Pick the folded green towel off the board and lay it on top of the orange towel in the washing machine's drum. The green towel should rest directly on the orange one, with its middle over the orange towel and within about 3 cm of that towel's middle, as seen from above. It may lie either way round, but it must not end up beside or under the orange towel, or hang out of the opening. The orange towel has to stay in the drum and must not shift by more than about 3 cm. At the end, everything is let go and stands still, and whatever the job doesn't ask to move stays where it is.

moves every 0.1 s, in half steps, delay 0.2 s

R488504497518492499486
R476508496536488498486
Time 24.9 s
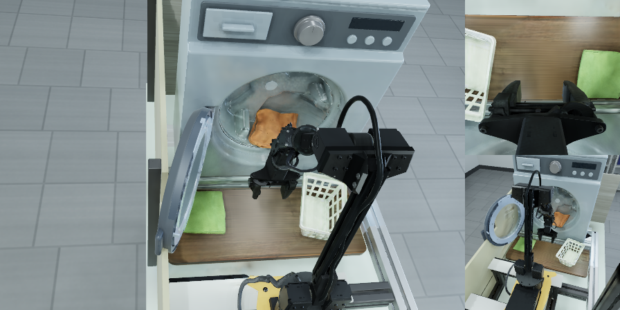C552 R547681368497600497401497486056

R464510487542482498492
R457510488544480504500
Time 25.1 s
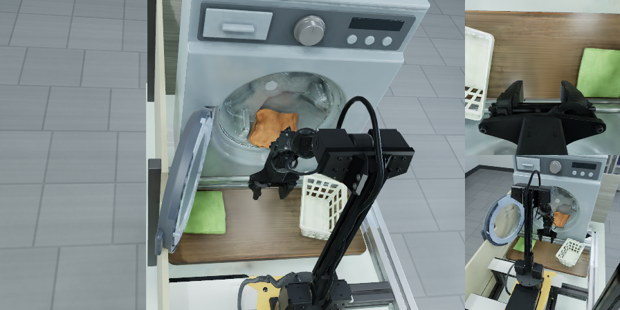C552 R546683368498600509402500482043

R450512485546478509500
R446514484547476513500
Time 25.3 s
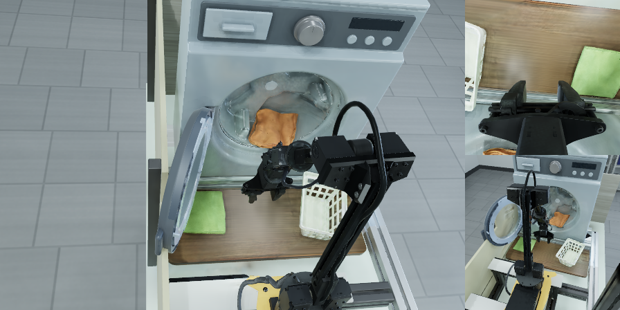C552 R542684368496597525403503475043

R441520481544472519500
R439524481541472522500
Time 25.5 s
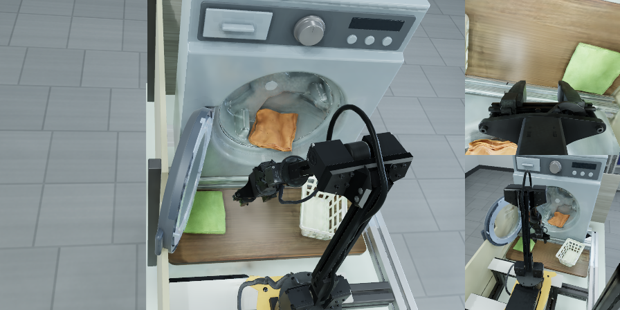C552 R537685367489590542406504467043

R432536482536472522500
R426544484534472521500
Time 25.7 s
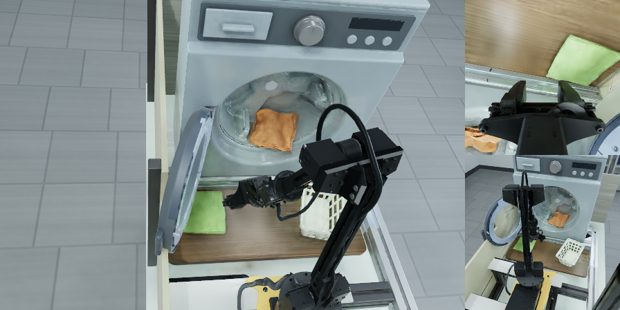C552 R530686366477580556409503458043

R440548492518478514500
R455546498506486507500
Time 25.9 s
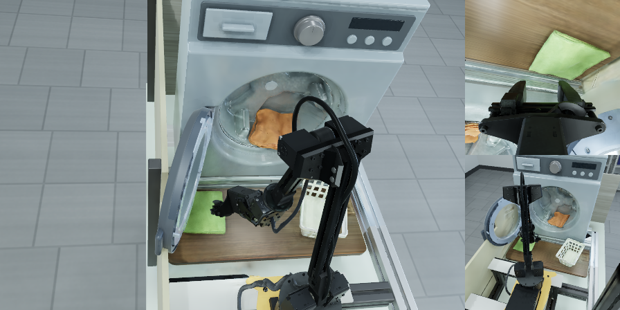C552 R522689366464568564414501449043

R475522509505496504500
R490508504
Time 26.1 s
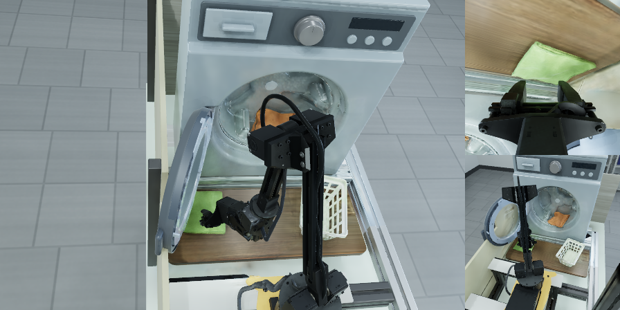C552 R519694365459567563416501445043

R498498506
R498498506
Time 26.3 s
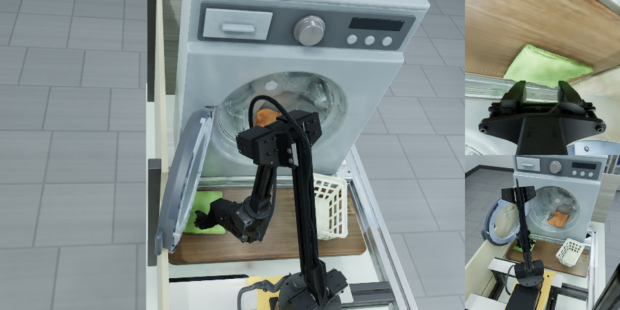C552 R517696365458567562418501443043

R498498506
R498498506
R498498506
hold
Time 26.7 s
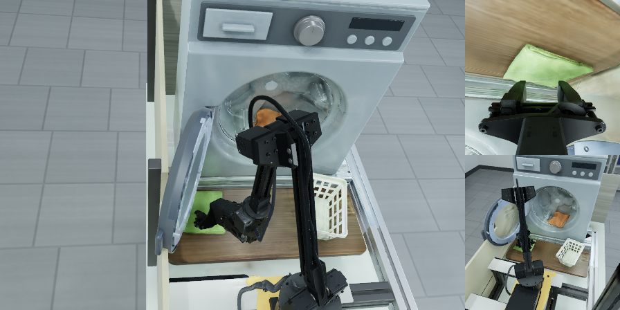C552 R517695365458566562417501444043

hold
hold
